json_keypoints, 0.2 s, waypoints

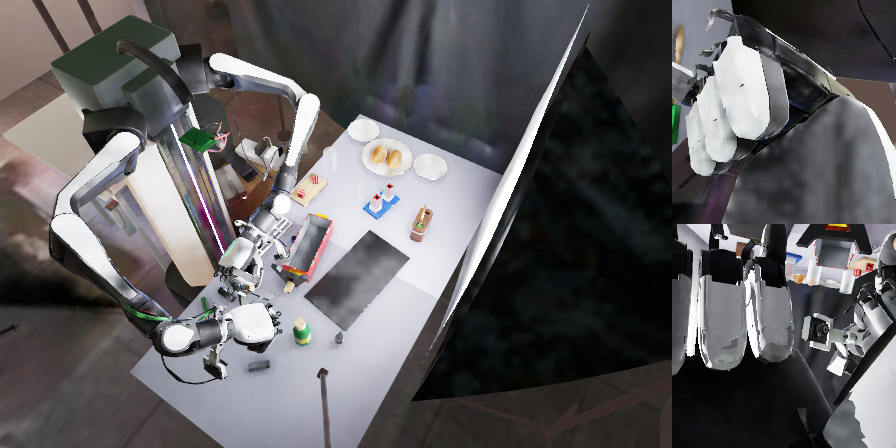R 437 -340 149, -40 31 -86, -66 -75 4, 98, tips 26 133 73, 28 4 81, 22 74 4, 40 70 -7, 51 71 -24. L 345 -234 104, -10 -27 -96, -16 -95 28, 19, tips 36 -92 81, 36 -45 82, 20 -70 21, 33 -71 6, 48 -69 -7. Camera 799 -554 1161, -28 49 -83, 87 50 0
{"right": {"points": [484.8, -376.9, 252.4, 476.1, -295.5, 146.6, 397.7, -383.6, 151.1], "thumb": [26.2, 133.0, 73.2], "index": [27.8, 4.4, 80.8], "middle": [22.3, 74.3, 4.5], "ring": [39.7, 70.2, -7.0], "little": [51.3, 71.3, -23.7]}, "left": {"points": [356.2, -202.6, 219.6, 341.7, -253.0, 109.9, 348.0, -216.0, 99.0], "thumb": [35.8, -91.6, 81.1], "index": [35.9, -45.1, 82.0], "middle": [19.6, -69.9, 20.8], "ring": [32.8, -70.7, 6.2], "little": [47.8, -69.3, -7.2]}}

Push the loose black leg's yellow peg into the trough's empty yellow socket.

{"right": {"points": [484.8, -376.8, 252.4, 476.1, -295.5, 146.7, 397.7, -383.5, 151.2]}, "left": {"points": [356.2, -162.3, 227.2, 329.2, -212.1, 120.9, 330.0, -192.9, 113.7], "thumb": [35.8, -91.7, 81.1]}}
